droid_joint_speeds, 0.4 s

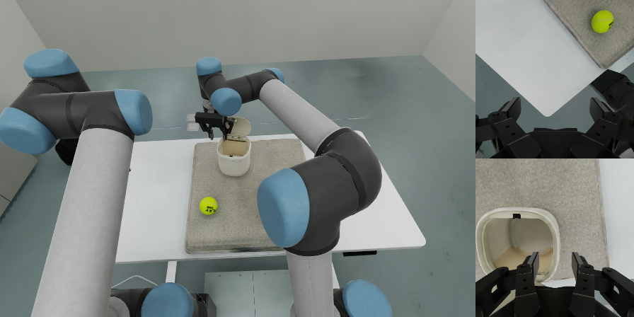R joints -156 -65 71 -96 -90 213, 560 142 209, 0 0 -100, 17 99 0, 42. L joints -178 -112 97 -76 -90 43, 316 396 358, 1 0 -100, -65 -76 -1, 85. Camera -98 50 854, 64 2 -77, -1 -100 -3

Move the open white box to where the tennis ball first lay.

[0.00, 0.04, 0.15, -0.19, 0.00, 0.00, 0.51, 0.00, 0.00, 0.00, 0.00, 0.00, 0.00, 0.00]
